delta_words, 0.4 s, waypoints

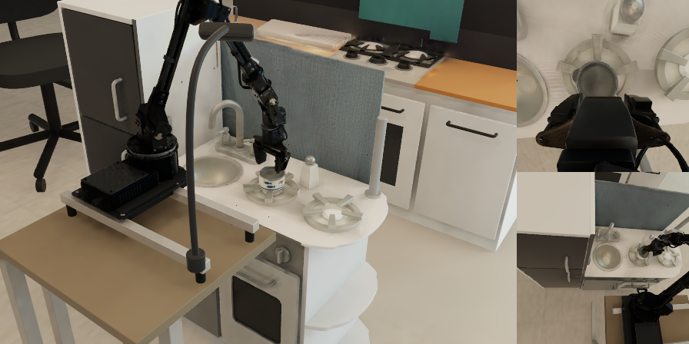R 27 640 1147, 4 100 4, 72 0 -70, 55. Camera 732, 0 50 87, 100 0 0

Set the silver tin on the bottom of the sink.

R left 27 down 5 near 14 tipnear 2 ccw 2 tipleft 2 open 1
